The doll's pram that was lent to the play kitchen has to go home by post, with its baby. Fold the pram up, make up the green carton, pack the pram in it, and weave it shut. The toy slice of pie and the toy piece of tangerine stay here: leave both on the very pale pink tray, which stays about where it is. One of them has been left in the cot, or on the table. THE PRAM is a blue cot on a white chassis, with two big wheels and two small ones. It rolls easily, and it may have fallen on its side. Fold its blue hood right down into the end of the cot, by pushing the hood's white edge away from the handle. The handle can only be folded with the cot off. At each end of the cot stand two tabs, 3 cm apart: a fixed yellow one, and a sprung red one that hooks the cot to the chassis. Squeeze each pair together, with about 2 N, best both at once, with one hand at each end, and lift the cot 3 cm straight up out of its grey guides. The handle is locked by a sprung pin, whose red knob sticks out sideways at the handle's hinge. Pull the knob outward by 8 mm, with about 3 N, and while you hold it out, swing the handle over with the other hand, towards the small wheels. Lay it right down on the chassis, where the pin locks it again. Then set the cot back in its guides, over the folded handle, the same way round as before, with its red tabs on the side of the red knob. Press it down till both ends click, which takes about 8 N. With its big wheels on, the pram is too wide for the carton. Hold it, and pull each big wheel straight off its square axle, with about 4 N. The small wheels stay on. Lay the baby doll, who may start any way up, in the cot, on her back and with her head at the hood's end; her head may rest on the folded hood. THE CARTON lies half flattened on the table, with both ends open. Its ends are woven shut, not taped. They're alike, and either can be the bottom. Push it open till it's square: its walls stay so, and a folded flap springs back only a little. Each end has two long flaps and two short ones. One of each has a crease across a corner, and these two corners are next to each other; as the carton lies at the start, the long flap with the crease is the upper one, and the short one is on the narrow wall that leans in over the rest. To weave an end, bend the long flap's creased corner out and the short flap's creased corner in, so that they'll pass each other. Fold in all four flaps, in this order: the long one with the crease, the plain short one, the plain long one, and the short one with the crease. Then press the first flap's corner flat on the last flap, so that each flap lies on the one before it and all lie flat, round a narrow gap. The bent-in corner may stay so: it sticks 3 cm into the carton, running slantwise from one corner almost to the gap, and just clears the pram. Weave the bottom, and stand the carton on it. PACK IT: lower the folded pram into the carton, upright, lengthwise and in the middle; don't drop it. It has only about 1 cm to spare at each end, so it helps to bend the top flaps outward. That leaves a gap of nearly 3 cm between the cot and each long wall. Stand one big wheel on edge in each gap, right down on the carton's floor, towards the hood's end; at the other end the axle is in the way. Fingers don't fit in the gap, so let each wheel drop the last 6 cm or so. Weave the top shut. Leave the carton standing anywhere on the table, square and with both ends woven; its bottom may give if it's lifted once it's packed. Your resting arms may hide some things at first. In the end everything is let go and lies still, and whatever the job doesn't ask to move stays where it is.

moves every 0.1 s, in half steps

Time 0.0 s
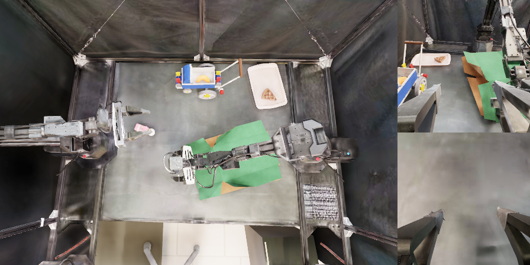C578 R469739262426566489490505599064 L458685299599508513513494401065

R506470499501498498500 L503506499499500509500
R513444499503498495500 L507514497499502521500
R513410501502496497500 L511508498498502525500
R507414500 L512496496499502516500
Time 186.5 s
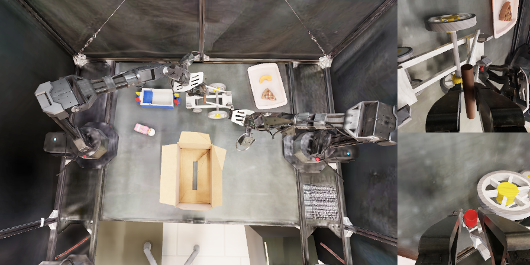C578 R535736321456583535412452503016 L506718335567574493574433497013

R508506505 L458540506
R508506503 L456550505
R507508500 L462542507
R508506503 L477522507498496499509
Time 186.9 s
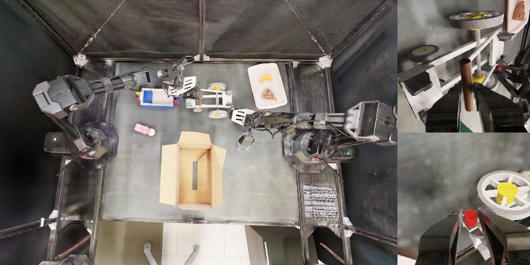C578 R535736322456583535412452503016 L500725335568573493573432497015

R508506503 L488506507498496499509
R506506502 L491502506500496500505
R508508503 L493500503
R508508503 L495500504
R508508503 L495498504
R508508503 L482476510501498503500
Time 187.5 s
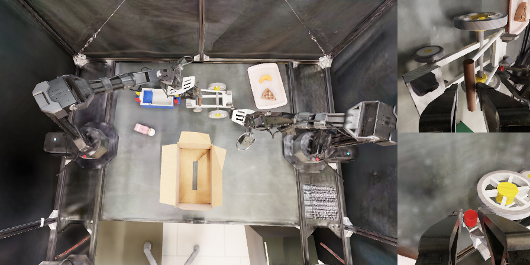C578 R535736322456583535412452503016 L499726335567574493574432498021

R508508503 L474458514501498506500
R506506502 L471446519504498505500
R507508500 L482458521
R509508501 L497470512505498515500
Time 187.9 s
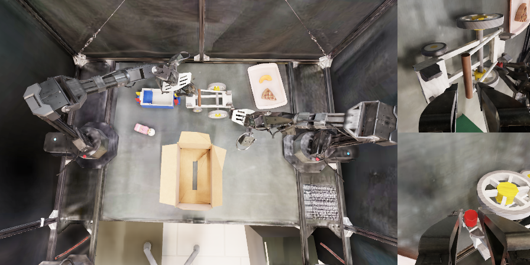C578 R535735322456583535412452502016 L495720337563577494577436498021

R508508503 L506480502502500530500
R509508501 L511482498504502538500
R507508500 L512486496505504541500
R507508500 L512484500506504542500
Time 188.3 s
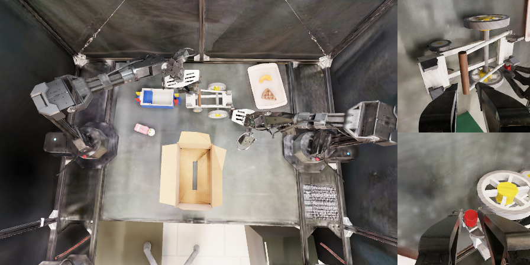C578 R535735322456583535412452502016 L495716337545589495589455497021

R506508502 L510486504506502539500
R509510501 L508490503504502527500
R507508500 L506492502504500524500
R508508503 L508488503503498525500
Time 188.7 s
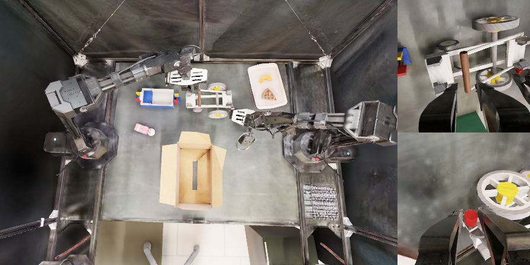C578 R535735322456583535412452502016 L496714338527596496596473495021

R508508503 L509490501503500525500
R508508503 L509494496502500515500
R507510500 L508498498501500506500
R503506502 L504494500
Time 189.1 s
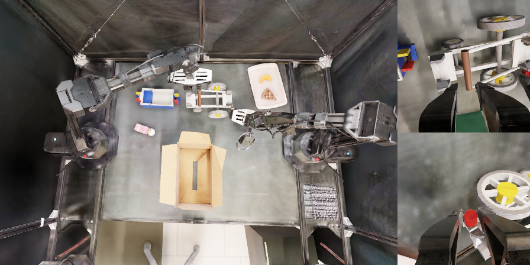C578 R535736322456583535412452502016 L496713338518598497598482494021

R502506501 L502490501
R500506500 L503492502
R502506501 L505492503
R502504501 L506494502
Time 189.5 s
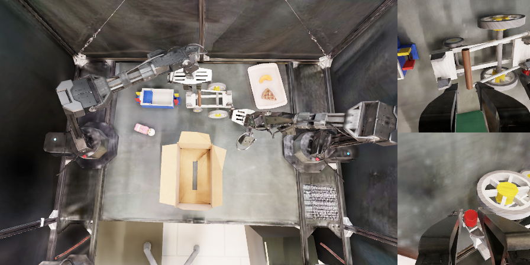C578 R535736322456583535412452503016 L496712338518598496598482494021

R502506501 L506496502
R502504501 L505496503
R502506501 L506496502
R500506500 L505496503
R500506500 L505496503
R500506500 L506496502
R500506500
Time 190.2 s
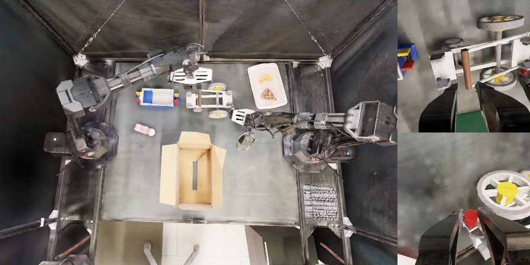C578 R535736322456583535412452503016 L496712338518598497598481494021

R501506503
R501504503
R500506500
R500506500
R499504502
R502506501
R500506500
R499504502
R500506500
R500504500
R500506500
R500506500
R500506500
R500506500
R500506500
R500506500 L502518494501494503492
R500506500 L502534485500490504492
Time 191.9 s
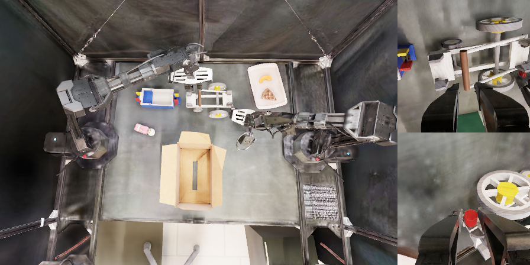C578 R535736322456583535412452503016 L497712338519598498598481497016

R500504500 L503544481500490507489
R500504500 L502546478499492509493
R502506501 L498534485499496509500
R500504500 L493522493498498506500
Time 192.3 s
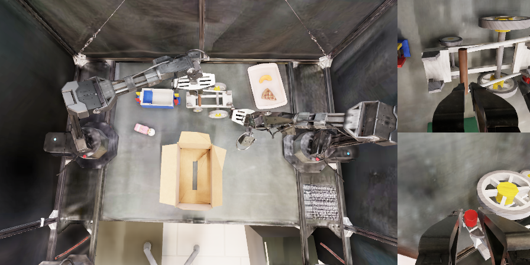C578 R535736322456583535412452503016 L499717335516599499599484502005

R501506498 L494530498
R502506501 L496540500
R500504500 L492554497
R502506501 L488560497
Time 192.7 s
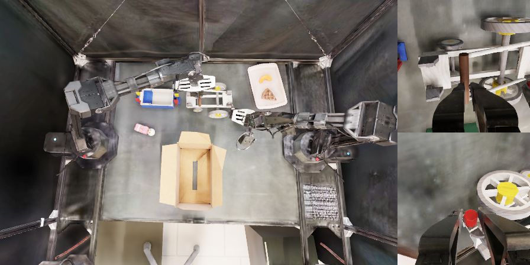C578 R535736322456583535412452503016 L499723335516599499599484502005

R501506498 L485558498
R500504500 L484556495
R500504500 L485550498
R500504500 L485546498
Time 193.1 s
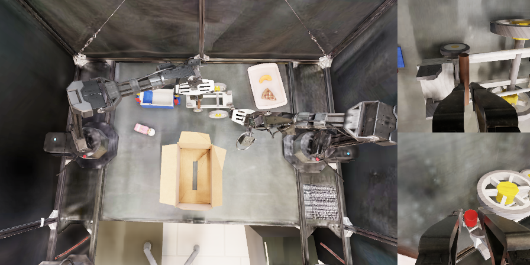C578 R535736322456583535412452503016 L499731335516599499599484503005

R500506500 L488538497
L488532497
L488530497
L487530499
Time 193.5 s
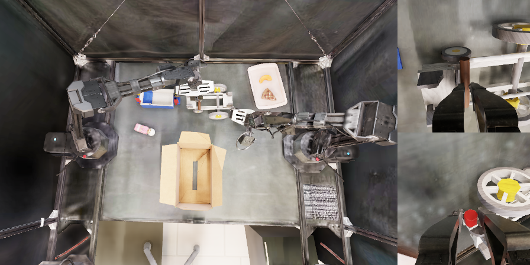C578 R536736322457583535412453504016 L499732335517599499598483503005

R498502499500498500515 L488530497
R498502499500498500515 L488528497
R498502499500498500511 L487528499498502506500
L482528498497502508500
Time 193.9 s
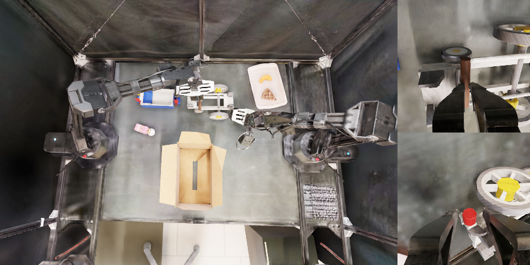C578 R536736322457583535412453504029 L500732335518598500598482503005

L482528498497502508500
L483528496497502508500
L483528496497502508500
R505488489 L480498501498502506500
R512476484 L481476504500500504500
R515470481 L481458507
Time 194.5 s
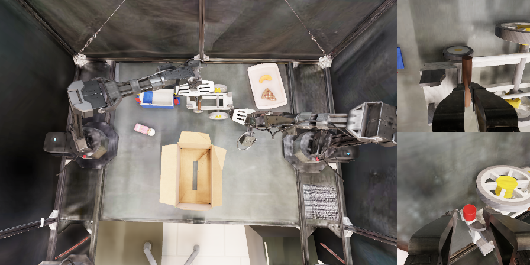C578 R536734322457583535412453503029 L498731334515599498599485503005

R515480481 L489454510501500498500
R521472478499500497500 L491428511
R529458473 L485410512
R523468479 L486426510
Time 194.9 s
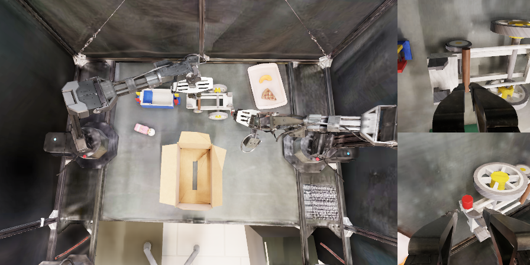C578 R539727319457583535412453503029 L497723334515599498599485503005

R513488487 L489454510
R510498495 L493482507
R508496498499500502500 L493488507502500501500
R508496498 L492490505
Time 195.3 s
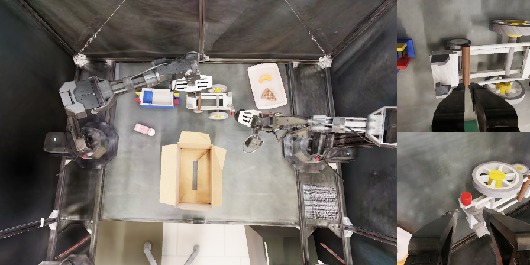C578 R540726318456583535412452503029 L496721335515599499599485503005

R507500500 L494488506
R508502498 L496492507
R507502500 L497492505
R507502500 L497490505
R507504500 L497492505
R507504500 L494492506
R507504500 L495492504
R507504500 L497492505
R506502502 L495494504
R507502500 L494492506
R506502502 L495492504
R507504500 L494494506
R506502502 L497492505
R506504502 L495494504
R507504500 L495492504
R507504500 L495492504
R506504502 L496492507
R504502500 L495494504
R507502500 L496492507
R507502500 L496492507
R506502502 L496492507
R507504500 L495494504
R507504500 L495492504
R506502502 L497494505
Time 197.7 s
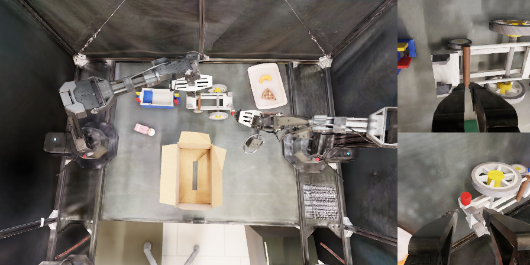C578 R540725318456583535412452502029 L496720335515599499599485503005

R495492508497508498513 L469490518499512497510
R480478516494516501513 L440488531498524496510
R475472520493518503507 L432486535498524496506
R467464522488522504512 L424488537498526496511
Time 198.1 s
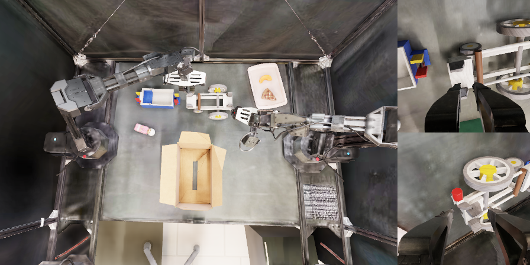C578 R537722319458583535413451510043 L489719339516599496598483489016

R460454522485528505512 L420486529497534493510
R469464518488522504507 L438490520499526494506
R463468517487524506510 L435490520500526493511
R454466523481530507510 L428492516498534492510
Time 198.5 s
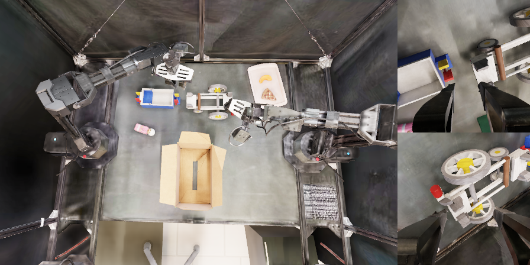C578 R530716322460585534417451526058 L478717343519598491593479469031

R465472518486524507506 L442490513497524493505
R461480520483526508500 L436492514498522492511
R450482523480532509500 L428496509500532488511
R442484527476538511500 L419494508502538485514
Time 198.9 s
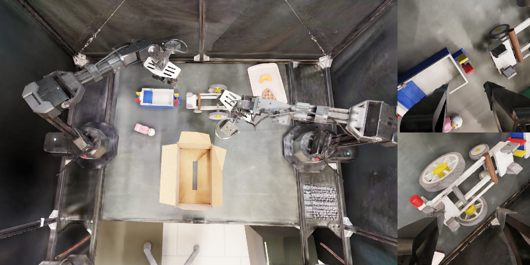C578 R522713325462587531425451545061 L467716346523596487583474451045

R440484528476538511500 L416496508504536483509
R440486528475538510500 L421502502505536482509
R438486527474538512500 L424506496506536480505
R438486527474536512500 L426512493508536479508
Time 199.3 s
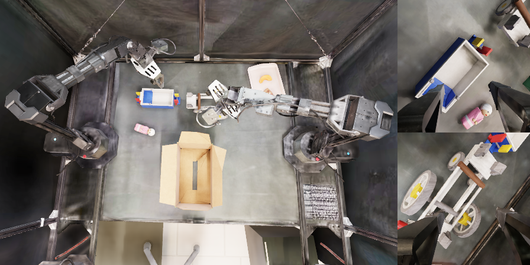C578 R512712330464589526440456567061 L454715348531594485564468430057

R438488527475536513500 L425518490508536479506
R438490527474536512500 L430524491511534479506
R439492525474536512500 L433530486511532479500
R440490523474536512500 L435532482513530480500
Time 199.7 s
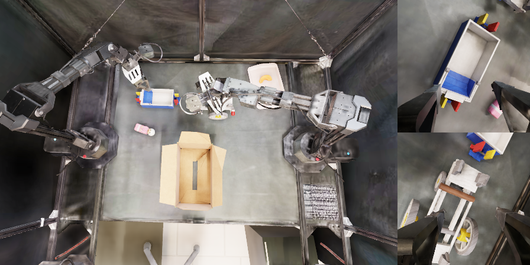C578 R501713333464591520459465584061 L443718347540590485541468414064

R439492525474534512500 L437536479516530479500
R440492523472534511500 L440538476518528479500
R442494524472534511500 L442538472520526480500
R443506526471534512500 L444538469522524481500
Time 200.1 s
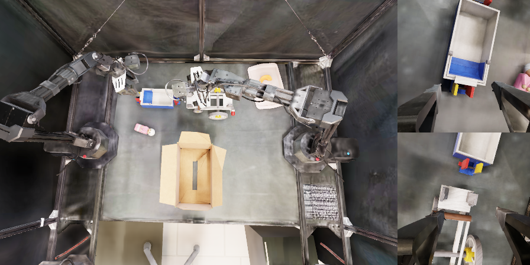C578 R491715337463592512479479596061 L433723344549587489518478404064

R444514521471530512500 L448540467522522483500
R463506514482520510500 L467530474512512489500
R471506512485516509500 L474526474508508491500
R467506510485516509500 L478526474510508492500
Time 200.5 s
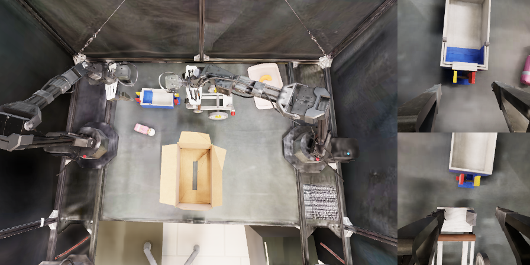C578 R484721339461592505492491599061 L427727342554584495506490401064

R469508511485516509500 L477526473509508494500
R475504513487514509500 L480524475506506494500
R481498511490510508500 L485522476503504495500
R486488507496506507500 L491518480
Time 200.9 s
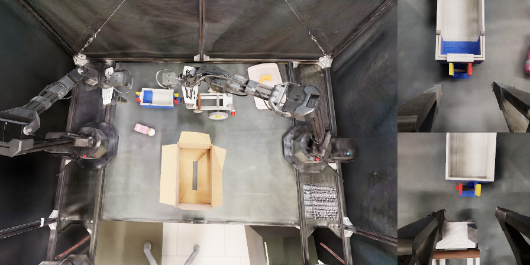C578 R481726340460592501498499600061 L424729340556583499500498400064

R491482506498504506500 L495516485
R495482504 L499510490
R496486502501502503500 L500506493497500498500
R501494503 L502504494
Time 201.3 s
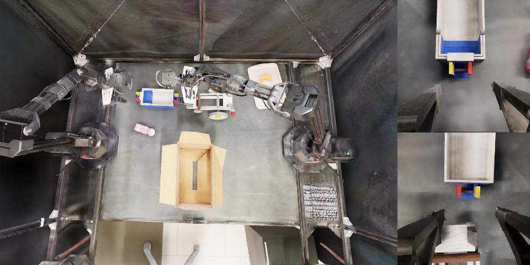C578 R480727340460592500499499600061 L423729340556583499500499400064

R502498501 L502500497499500497500
R502496501499502502500 L503498499
R503496499 L504498500
R503494499
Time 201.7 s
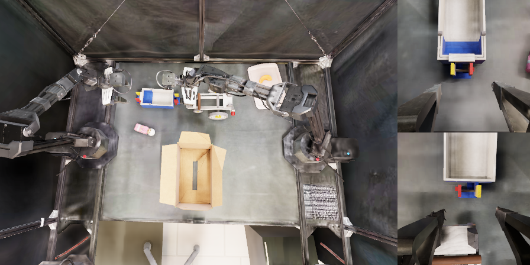C578 R480729340460592500499499600061 L424728341556583500500500400064

R502488501 L502504497
R500484500 L503504495
R500484500 L503504495
R502486501 L503504495
R501484503 L503506492
R499486502 L502506494
R501484503 L502506497
R501486503 L503506495
R501484503 L502506497
R502486501 L500506496
R502484501 L502506494
R501484503 L500504496
R501484503 L502506494
R501484503 L500506496
R501484503 L500506496
R501484503 L500506496
R501484503 L500506496
R499484502 L500506496
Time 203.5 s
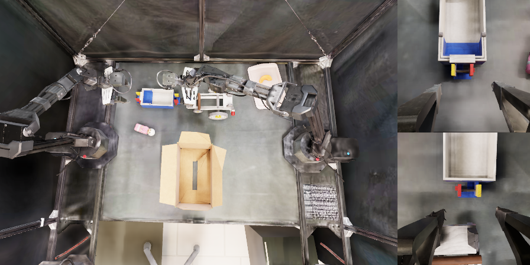C578 R480729340460592500500500600061 L424728341557582500500500400064

R500486500 L500506496
R500486500 L500506496
R500486500 L500504496
R500486500 L499504497
R500486500 L499504497
R499486497 L499504497
R479500503501504503500 L513522506500502500500
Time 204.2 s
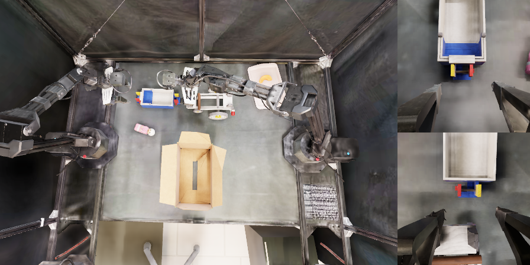C578 R480729341460592500500500600061 L424728341557582499500499400064

R461512506502508504500 L524538515498506499500
R452526508502508504500 L531544518500508500500
R462526500 L525532513
R469520492 L521524504
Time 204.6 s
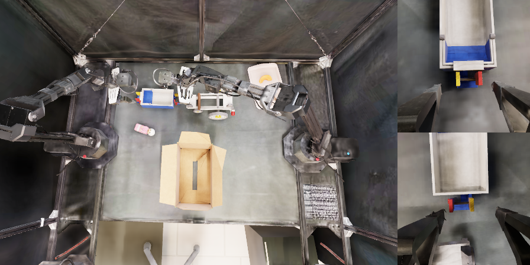C578 R475732343459591503505500600061 L428735343557582497497499400064

R475518491 L515522498497500501500
R478518490 L513522491
R482516491 L510522488
R483510489 L509518487
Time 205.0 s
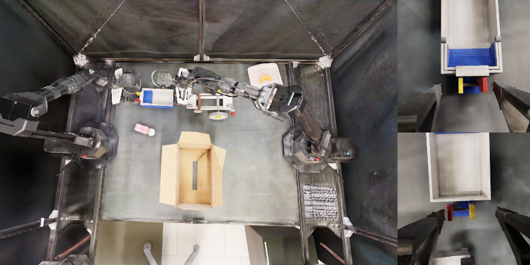C578 R474735343459591503505500600061 L430738344557582498498499400064

R486504489 L504512486
R486498489 L500508488
R489498491502500501460 L499508487497502501460
R489498488502500501460 L500506488497502501460
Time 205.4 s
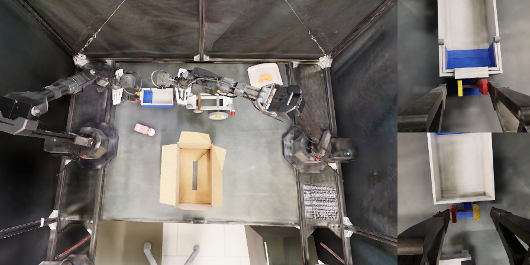C578 R473736343459591503506500600038 L430738343557582498497499400041

R490500489502498501470 L500506488497502501467
R489500488501496503489 L500506488497502501487
R489500491501498503494 L501506487497502501494
R491500492501498503494 L501506487497502501494
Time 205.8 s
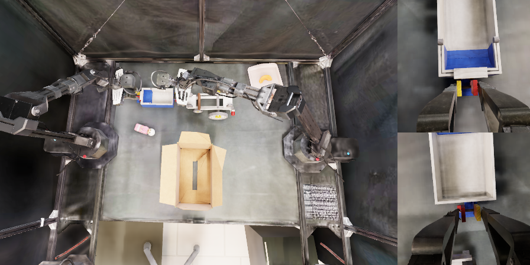C578 R473736343459591503506499600024 L430738343557582498498499400024

R491500492502498501494 L501506487497502501494
R489496491501498503504 L500506486497502501504
R491498492 L501506487
R494502491 L501504491
R496508491500500500500 L502504494
R501514491 L502500501
R504518490499500497500 L502500504500502500500
R502518489
R502514489
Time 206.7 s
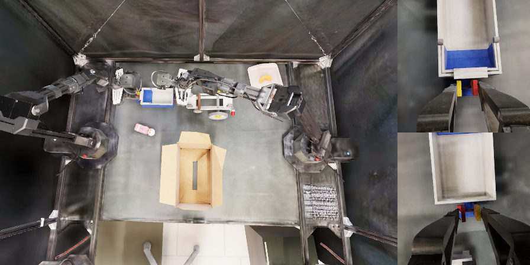C578 R473736343459591503506499600024 L430738343557582497497499400024

R503518492
R502518489
R503516492
R503516492
R503516492
R502516489
R503516492
R503516492
R503474492 L504460505
R500436493 L505418508503500499500
R499400494 L504388509
R497378498 L504382509
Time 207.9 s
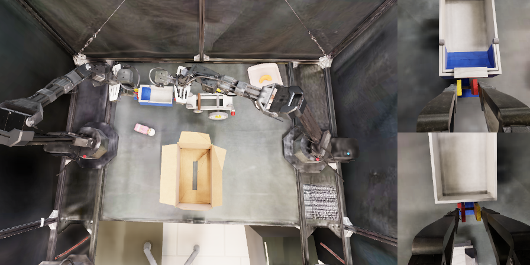C578 R474727342461592502506501600024 L431726343557582496497498400024

R515384498 L517388506
R533394497 L534390503
R555428495502498501500 L558426499
R572460491 L573460497
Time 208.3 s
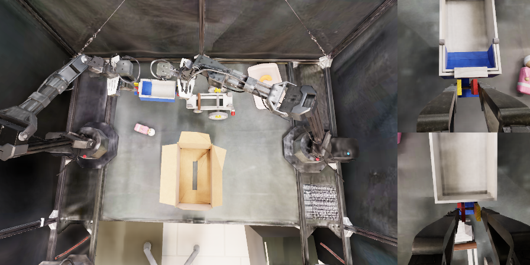C578 R480714341461592502506500600024 L437713343557582496497498400024

R576482492 L578482497503498499500
R578490493500498500500 L582488498
R583494496 L583492496
R580494494 L580492497
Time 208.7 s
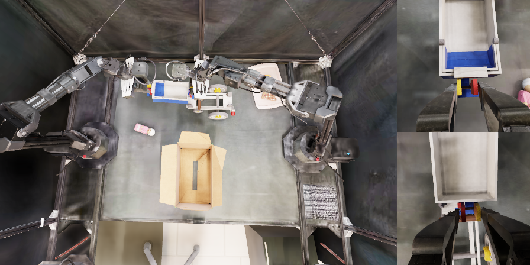C578 R494713340462592501504501600024 L450712341556583496497497400024

R581496492502498501500 L582490498504498498500
R584496494 L584490499506496499500
R579496496502498501500 L579490498506496499500
R580496494 L581490500506498499500
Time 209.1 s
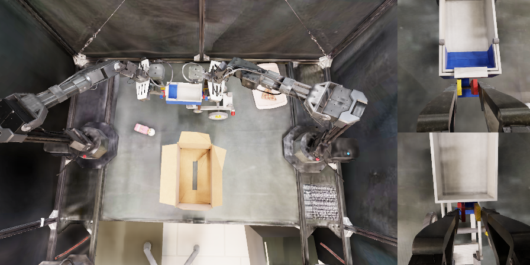C578 R507713338462592501503501600024 L464712338556583497499498400024

R581498495497500501500 L584488499
R580498494 L581488500505498496500
R581500492498500499500 L581488500505498496500
R577500495 L577488499505498496500
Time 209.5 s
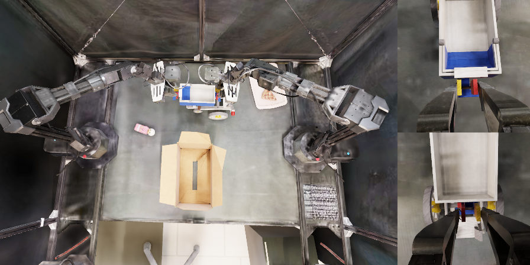C578 R521713337462592499502501600023 L478712336556583498500497400024

R570502495500500500500 L570486502507498497500
R552502497 L554486504506498499500
R542510498 L540494504
R534518498 L533500504
